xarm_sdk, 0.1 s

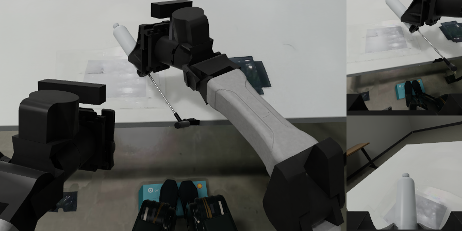R 577 111 137, 65 71 -28, 62 -71 -34, 34. L 334 166 143, 76 -16 -64, -17 -98 4, 42. Camera 65 33 639, 57 -1 -82, -1 -100 0
right.set_servo_cartesian([577.4, 111.4, 136.7, -129.2, -63.7, -6.6])
right.set_gripper_position(395)
left.set_servo_cartesian([333.7, 166.2, 143.4, 176.4, -50.5, -7.0])
left.set_gripper_position(479)

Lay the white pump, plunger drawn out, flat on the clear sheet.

right.set_servo_cartesian([561.1, 105.3, 91.6, -158.2, -62.4, 29.5])
right.set_gripper_position(250)
left.set_servo_cartesian([336.2, 165.3, 155.1, 179.8, -53.7, -11.6])
left.set_gripper_position(481)
